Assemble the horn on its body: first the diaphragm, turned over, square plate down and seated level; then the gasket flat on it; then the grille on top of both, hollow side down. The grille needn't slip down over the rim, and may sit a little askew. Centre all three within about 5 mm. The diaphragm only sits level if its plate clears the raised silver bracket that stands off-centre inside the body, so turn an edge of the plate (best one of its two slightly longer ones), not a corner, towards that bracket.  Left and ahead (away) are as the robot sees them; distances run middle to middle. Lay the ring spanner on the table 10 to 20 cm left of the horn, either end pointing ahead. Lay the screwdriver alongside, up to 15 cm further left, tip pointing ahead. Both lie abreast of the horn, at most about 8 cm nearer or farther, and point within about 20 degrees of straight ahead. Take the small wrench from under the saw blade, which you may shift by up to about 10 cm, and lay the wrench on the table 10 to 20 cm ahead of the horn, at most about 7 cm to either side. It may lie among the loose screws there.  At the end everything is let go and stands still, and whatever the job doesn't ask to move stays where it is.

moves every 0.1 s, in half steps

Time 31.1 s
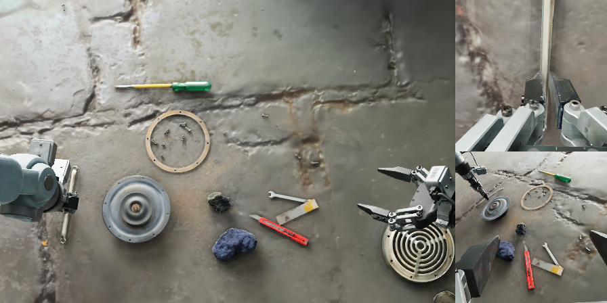C576 R559774297419546536554533578086e624692194 L415832296501600501600499490008e389670283

L502504498500498500520
L500502498500500500516
L500502498500500500505
hold
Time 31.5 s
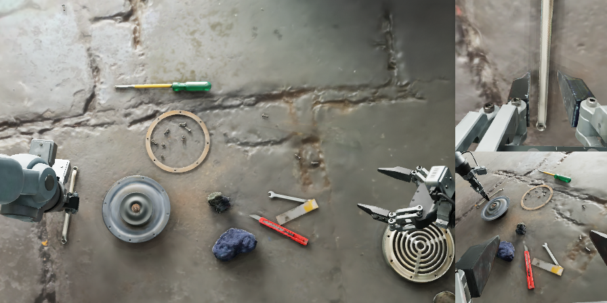C576 R559774297419546536554533578086e624692194 L415832296501600501600499491026e390670283

hold
hold
L500494498
L500486500
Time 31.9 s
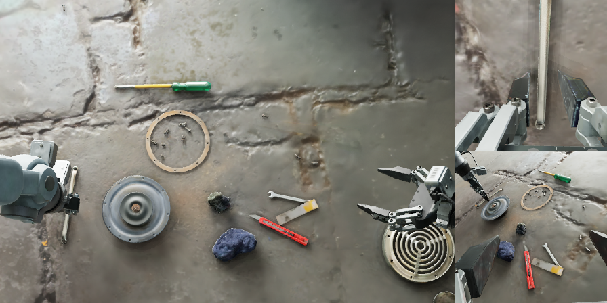C576 R559774297419546536554533578086e624692194 L415832295501600501600499491026e389669283

L508456511500506500500
L515432520502512502500
L534434542506522501500
L547448548504530501500
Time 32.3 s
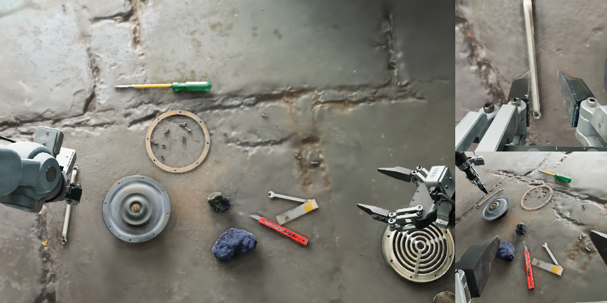C576 R559774297419546536554533578086e624692194 L420821301501600503598500479026e389661284

L550464552505532503500
L546472554507532503500
L544480550507532503500
L544482552505532503500
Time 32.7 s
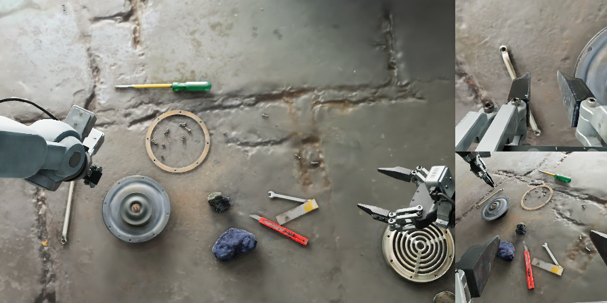C576 R559774297419546536554533578086e624692194 L430815311500600507590503456026e397657290

L544488556505532503500
L543494561507530503500
L543498559507530503507
L543500559507532503507
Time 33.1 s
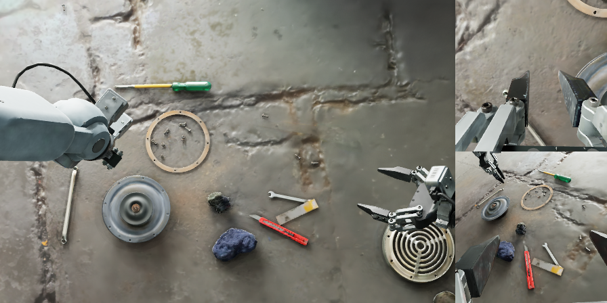C576 R559774297419546536554533578086e624692194 L440814322500599511577507437029e407657296

L543502559507532505505
L540504557507532505500
L542504555507532503500
L540504555507530503500
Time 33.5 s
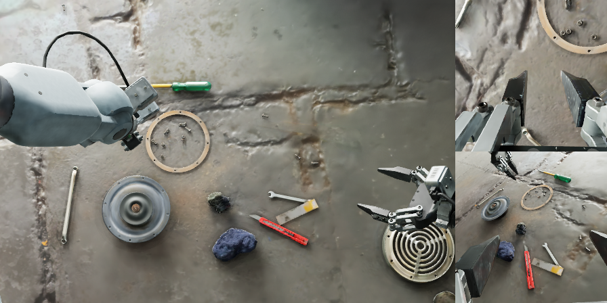C576 R559774297419546536554533578086e624692194 L450815334501599515560512421032e418658300

L540504557505530505500
L540502557505532505500
L541502559507532505500
L541502559507530503500
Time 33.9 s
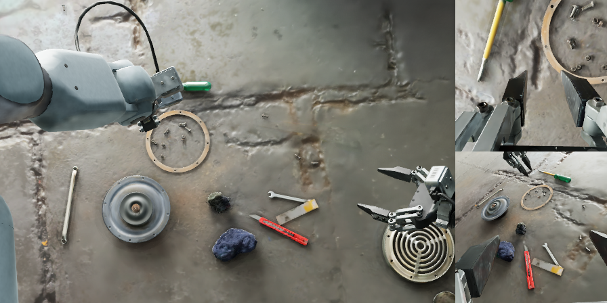C576 R559774297419546536554533578086e624692194 L460815344502598518539516409032e429660302

L542504557507532503500e533522501
L541502561509532505500e526524500
L542502553507526503500
L539502545504522501500
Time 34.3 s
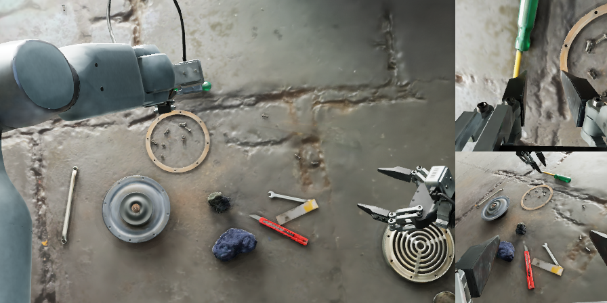C576 R559774297419546536554533578086e624692194 L470816355505598522518520404032e436664303

L524502539504518501500
L507502523502510502500e493518497
L507500519502508502500e487518496
L513500518502508500500
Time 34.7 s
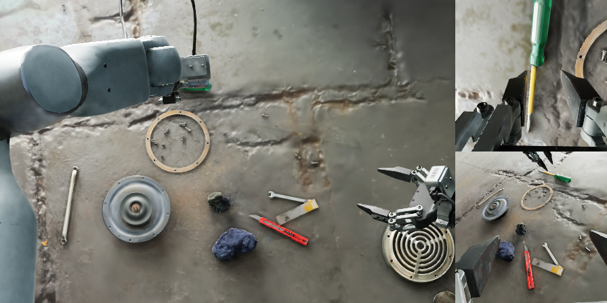C576 R559774297419546536554533578086e624692194 L473816360506597523509522403032e437667302

L515500518502510502500
L512500514502508502500
L508502513502506502500e489516495
L506502513502506502500e485518496
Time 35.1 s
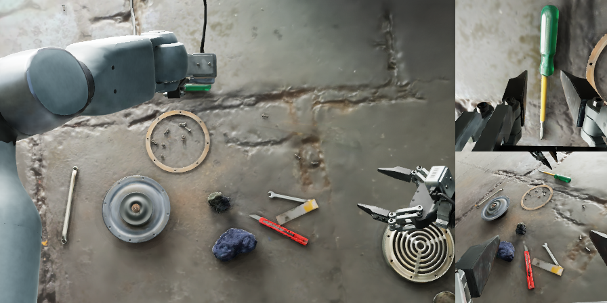C576 R559774297419546536554533578086e624692194 L475816362506597524502524403032e439669302

L510502511500504498500
L508500511500506500500
L503500510
Le490508497
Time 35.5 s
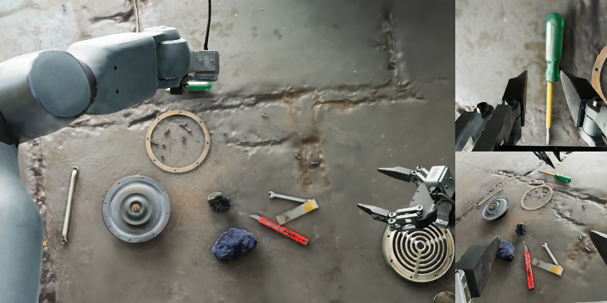C576 R559774297419546536554533578086e624692194 L477816364507597524499524403032e439670302

Le486508498
hold
hold
hold
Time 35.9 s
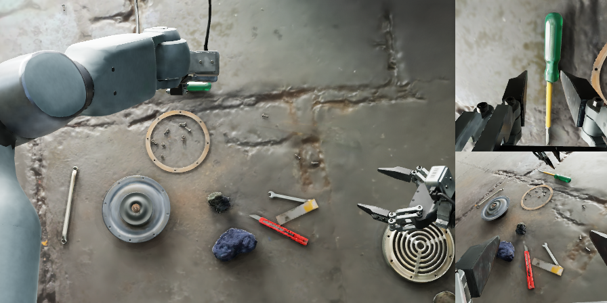C576 R559774297419546536554533578086e624692194 L477816364507597524499524403032e438672301

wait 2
L500520502
L504542501
L508554497
L506554497
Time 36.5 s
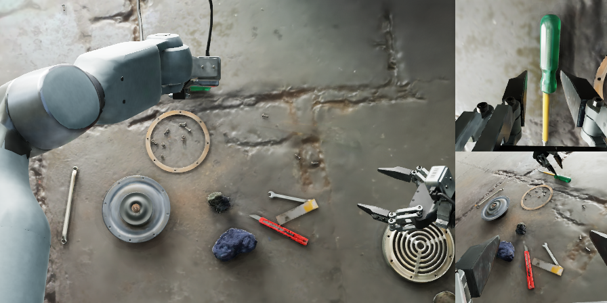C576 R559774297419546536554533578086e624692194 L478824364507597524499524403032e441679299

L500540502e503550481
L498528502e496540484
L500518502
L500512502
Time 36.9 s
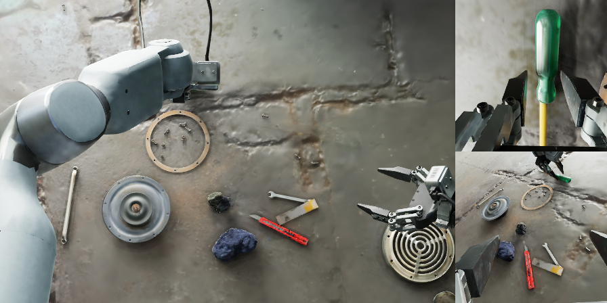C576 R559774297419546536554533578086e624692194 L477830364506597524499524403032e441686297

L504506499500502498468
L506502499500502498468
L502500500500500500479
L500500500500500500481
L502500500500500500481
L502500500500500500481
L502494500
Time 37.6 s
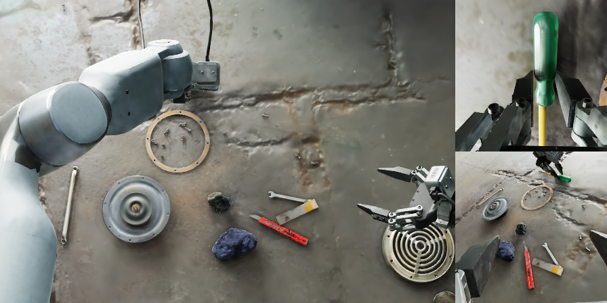C576 R559774297419546536554533578086e624692194 L477830364507597524499524403021e441686297

L502486500
L500440502
L501396504e437412527
L507422507e454438517
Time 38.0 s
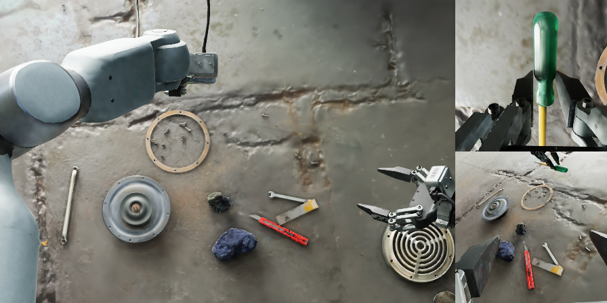C576 R559774297419546536554533578086e624692194 L476818365506597524499524403021e435677300

L516474498
L508504487
L501502496
hold
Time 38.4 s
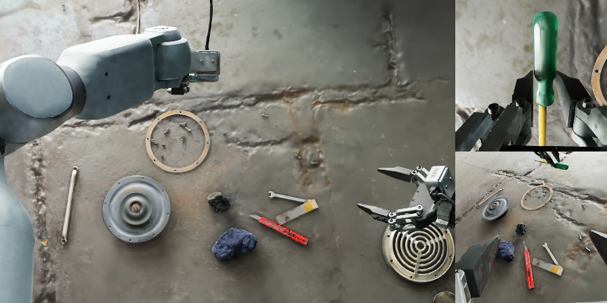C576 R559774297419546536554533578086e624692194 L477817364507597524499524403021e433674300

hold
L479500481500512500490
L458500461500524500490
L442502450500528502490
L448500449500530500490
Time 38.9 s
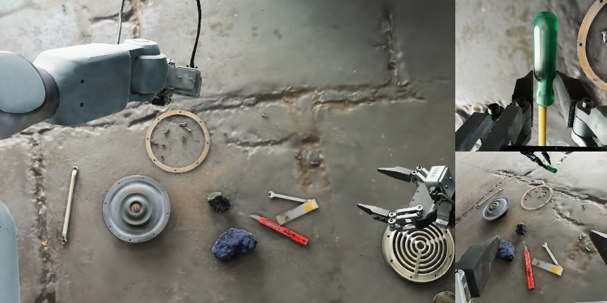C576 R559774297419546536554533578086e624692194 L469817357511597523483525405021e425670300

L452500446498530500490
L446500449498528500490
L449500451498528500490
L447500451500528500490
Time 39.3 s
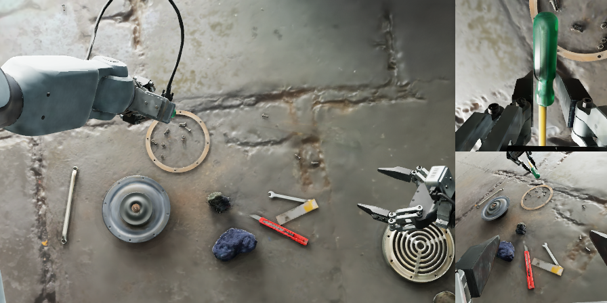C576 R559774297419546536554533578086e624692194 L459817347516597520463524411021e417665299

L449500451500528500490
L446500449498528500490
L447500451500528500490
L445500453500528502490
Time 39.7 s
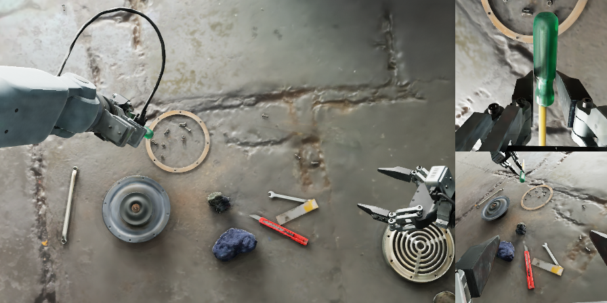C576 R559774297419546536554533578086e624692194 L448817337520597516444525421021e410661297

L446502449498528502490
L449500453500528500490
L445500453500528500490
L445500451498528500490
